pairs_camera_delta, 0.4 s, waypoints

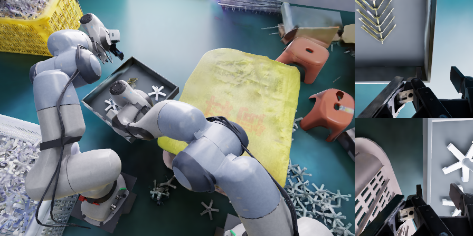R -208 8 1085, 4 36 93, -77 -58 26, 45. L -364 -384 1273, 16 23 96, -78 -57 27, 46. Camera 1322, 1 -42 -91

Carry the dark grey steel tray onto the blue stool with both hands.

done
